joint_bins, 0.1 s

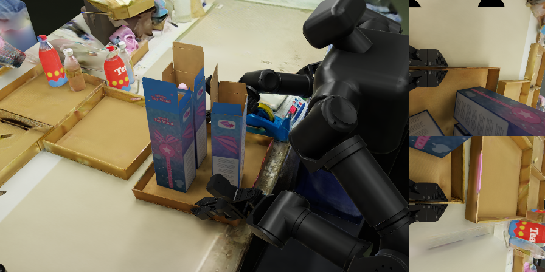R joints -18 -24 39 -113 -65 49 -60, 496 -61 36, 71 6 -70, 15 -99 7, 5. L joints 59 24 16 -148 48 30 24, 291 281 37, 74 1 -67, 15 -98 15, 5. Camera -105 940 1015, 37 -65 -67, -87 -49 0

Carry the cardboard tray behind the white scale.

127 129 126 126 125 131 125 0 129 128 132 124 131 130 130 0
